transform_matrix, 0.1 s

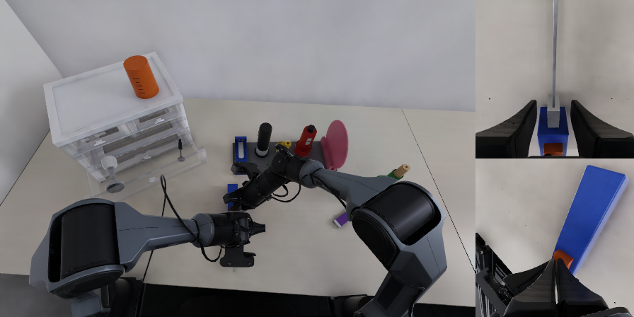R 232 16 62, -23 54 -81, 32 -74 -59, 0. L 186 18 27, 26 3 -96, -8 100 1, 37. Camera 3 -2 709, 53 3 -85, 7 -100 1
right matrix: 0.918 0.324 -0.230 0.232 0.397 -0.743 0.539 0.016 0.004 -0.586 -0.810 0.062; gripper: 0.000
left matrix: -0.962 -0.082 0.261 0.186 -0.075 0.997 0.035 0.018 -0.263 0.014 -0.965 0.027; gripper: 0.037

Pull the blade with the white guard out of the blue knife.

right matrix: 0.915 0.323 -0.242 0.229 0.403 -0.753 0.520 0.013 -0.014 -0.574 -0.819 0.052
left matrix: -0.962 -0.084 0.260 0.184 -0.078 0.996 0.033 0.019 -0.262 0.011 -0.965 0.023; gripper: 0.000
